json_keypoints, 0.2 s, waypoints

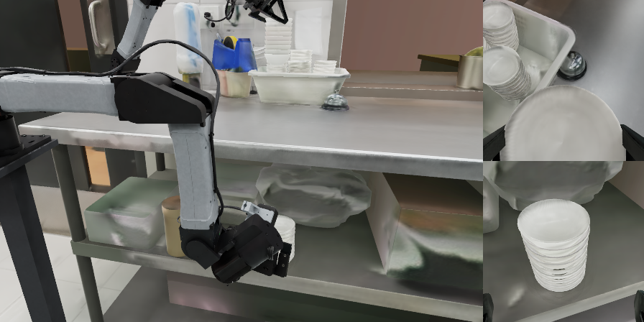R 480 -229 120, 46 82 -35, 88 -48 2, 97. L 517 111 603, 72 17 -67, 27 -96 4, 73. Camera 422 -825 557, 0 93 -37, 100 0 0
{"right": {"points": [424.9, -327.4, 162.5, 428.2, -201.1, 119.1, 531.1, -257.7, 121.0]}, "left": {"points": [430.4, 90.1, 683.0, 529.5, 65.9, 604.5, 504.6, 155.8, 600.8]}}

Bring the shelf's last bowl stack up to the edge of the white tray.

{"right": {"points": [418.5, -326.5, 148.1, 422.8, -200.7, 102.8, 524.6, -260.1, 101.0]}, "left": {"points": [434.0, 93.0, 676.8, 527.5, 99.2, 597.4, 510.1, 148.5, 598.0]}}
